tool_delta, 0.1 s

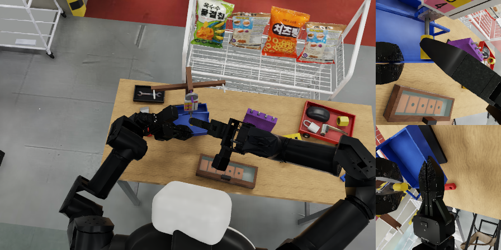R 36 1135 501, -64 59 49, -70 -71 -7, 14. L 32 1221 482, 74 66 9, 12 0 -99, 3. Camera 1328, 1 92 39, 100 -2 0

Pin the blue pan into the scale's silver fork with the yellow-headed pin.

R493500503500500500486 L500500500500500500497
